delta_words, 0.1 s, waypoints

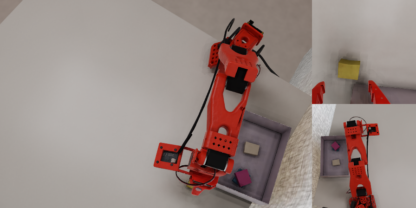R 87 723 85, -4 100 2, 30 -1 96, 46. Camera 766, 0 95 31, 100 0 0

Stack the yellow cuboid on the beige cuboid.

R right 1 down 3 near 1 open 1
